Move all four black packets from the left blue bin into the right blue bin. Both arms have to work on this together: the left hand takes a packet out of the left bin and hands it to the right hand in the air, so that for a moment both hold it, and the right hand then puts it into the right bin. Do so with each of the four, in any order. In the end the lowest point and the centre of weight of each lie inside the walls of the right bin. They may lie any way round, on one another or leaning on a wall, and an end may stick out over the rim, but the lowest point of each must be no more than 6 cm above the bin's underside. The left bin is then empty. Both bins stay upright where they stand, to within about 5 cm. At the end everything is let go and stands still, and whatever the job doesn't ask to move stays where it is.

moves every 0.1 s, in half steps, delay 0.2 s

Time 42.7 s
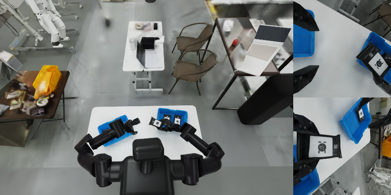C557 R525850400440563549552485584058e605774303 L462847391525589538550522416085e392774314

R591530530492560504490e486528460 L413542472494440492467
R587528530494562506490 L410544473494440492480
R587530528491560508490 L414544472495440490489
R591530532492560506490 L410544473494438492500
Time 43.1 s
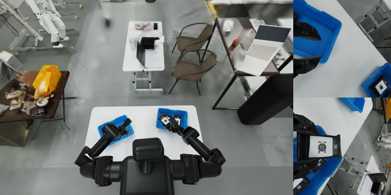C557 R544856407464565567584492554058e604778296 L444852389512588546581518444036e396785297

R591528536494562506490 L414542474494438492500e551538441
R586532534494562506490 L416540475495440490500e549530453
R588536535494562506490 L410538479496440492500
R567540534494552506490 L414538478497440491500
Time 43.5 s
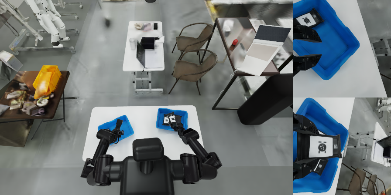C557 R563862414493568573599497512058e597784294 L426859386496588547598513484033e407794285

R550542535496542505490 L420540480499440489500
R522524524499522504490 L414546480499440491500e539514490
R505506510501506503490 L412552480497440491500e527508500
R504496506 L418552480496450494500
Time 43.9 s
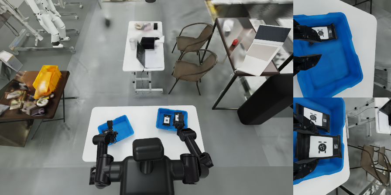C557 R573870419511571570599500484058e588790297 L408865384482589543596507527033e417798281

R503498503 L437548486497462495500
R504498501 L469530492499480496500e498500506
R504498501 L490512497e489498501
R504498501 L499504497
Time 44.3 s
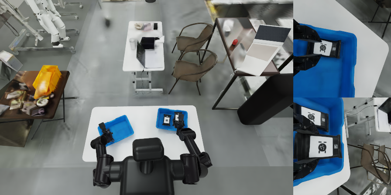C557 R573870420511570570599500484058e587790298 L395873382474590535585504553033e421799282

R504498501 L499504496
R504498501 L499502496
L499502496
L501504496
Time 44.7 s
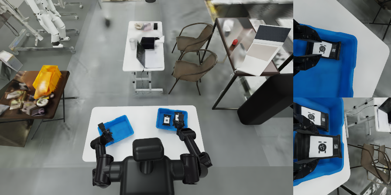C557 R574870420511570570599500484058e587790298 L395873382474590535585504553033e420799282

L501502496
L501502496
L501502496
L501502496
L501502496
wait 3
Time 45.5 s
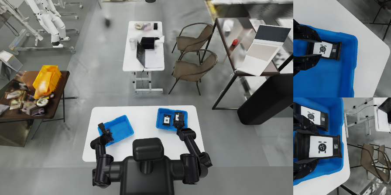C557 R574869420511570571599500484058e586790298 L395874381474590535585504553033e420799282

hold
R506518500498502499490 L492520512502502501500
R511538499 L484538524
R507550498496502501490 L479548527503500503500
R503550499 L479548531
R499538504 L487544521e477490526
R497532503 L487532519e476490524
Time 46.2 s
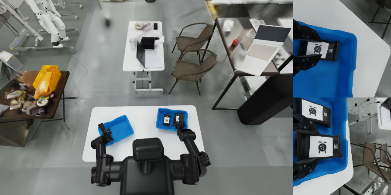C557 R577877420512571569598500483058e584791300 L392883386474589537585503552033e417798285

R495518503500500500538 L502516520499498502500
R496508499498500499538 L521508519500494500500
R496504499497500501531 L537504523500492500500
R496502499499500502514 L545504523501490498500
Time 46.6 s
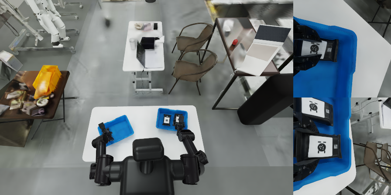C557 R577881420513571569598500482082e582791302 L391886390472589537584504554033e416797290

L547504524501492496500
L544504521499492497500e512500523
L530490512e492496512
L516474501497504497500
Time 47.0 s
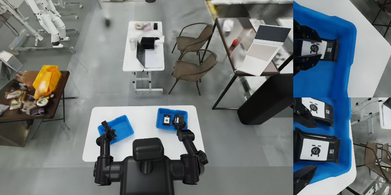C557 R576881420512571569598500483096e582791302 L398886394469589535580504560033e420798294

L500478487488512492540
L496488480482518486540
L492492480480520485540
L492492480478520484526
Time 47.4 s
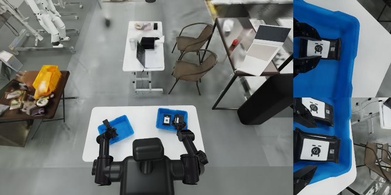C557 R576881420512571569598500482096e582791302 L402884391479593529585503553061e416796297

L494494485483516488515
L493492496489512490507
L499496497494506494500
L495496503
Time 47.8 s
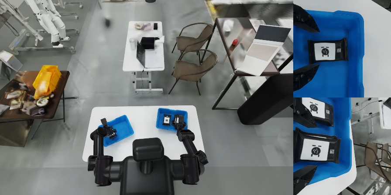C557 R576881420512571569598500482096e582791302 L402883387491598518591500541087e410793302

hold
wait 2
L504512514504494501500
L509526524507488504500
L515536520506492502500
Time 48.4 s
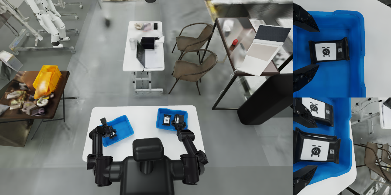C557 R576881420512571569598500482096e581792302 L401883388491598518590501543087e410792304

L513540513504496501500
L501534511
L504530508
L502516507500500500460
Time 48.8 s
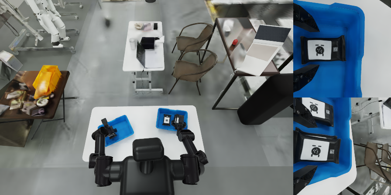C557 R576881420512571569598500482096e581792302 L402891391488597521588501547087e412792306

L503506503500500500460
L503500503501500498462
L504500501500500500481
L503502499500500500485
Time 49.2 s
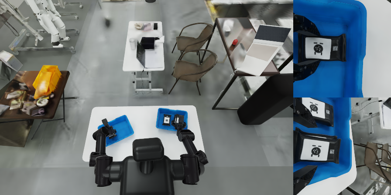C557 R576881420512571569598500482096e581792302 L402893392488597521588500547058e413792307

L503502499500500500485
L502502501500500500485
R497470489501498498500 L505466497
R492440479501494498500 L506430494
R473416468503478497500 L526402498504516499490
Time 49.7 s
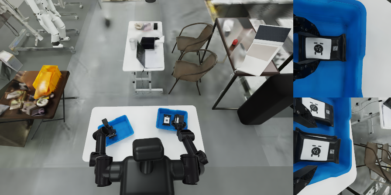C557 R575880419512572569599500483096e584791300 L402890391488597520588501547058e413792306

R455410458504462495500 L546392496506528502490
R438428457506450494500 L568416499507544504490
R431446461506444494500 L584446502510556503490e458484488
R426462461506442494500 L593468499507564504490e442472498
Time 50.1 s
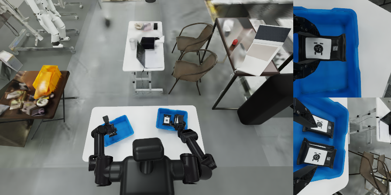C557 R566863413496569572600499506096e595786293 L411871391491596525595501530058e410792302

R430462469507444492500 L581476497506564508490
R430464469506444494500 L586476501508564509490
R426458474508442494500 L589474506510564508490
R430460475509444492500 L589474504508564507490e459454543
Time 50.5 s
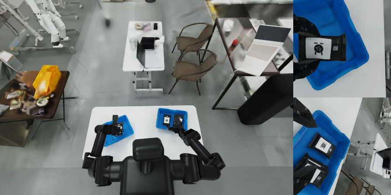C557 R550856405469567568589495546096e605778292 L430865391502595531599502486058e402787303

R428460475508444494500 L587472505508562507490e464450553
R426458474508442494500 L584472508510562508490
R428456476508444494500 L590472508510564508490
R427456478508444494500 L592472507511564506490
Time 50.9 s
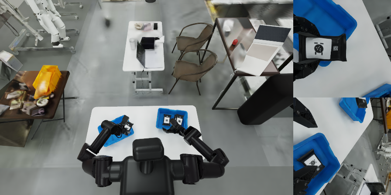C557 R535849398446566553562489578096e609773297 L449861390514594533583507445058e396780311

R427456478508444494500 L592470509511562506490
R429458479510444495500e483504541 L588470508510562508490
R425456480509444497500e475508544 L594470508509564505490
R438464484507456498500 L598470509510564503490
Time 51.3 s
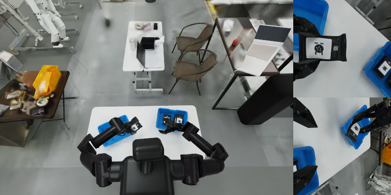C557 R520841391431566530524483595096e608771304 L467857391524593529551514415058e396771323

R450470492507466498500 L594470509511562506490
R475484498505482497500 L575476508509552505490
R491492503503494499500 L563480506507542504490
L532490506505522504490
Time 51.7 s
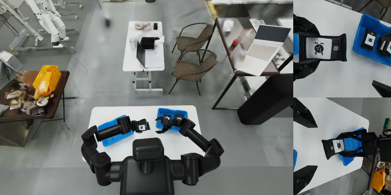C557 R510836388426566514500479598096e604772310 L485852391533592522511519402058e400764333

L516494503502508501490
hold
hold
hold
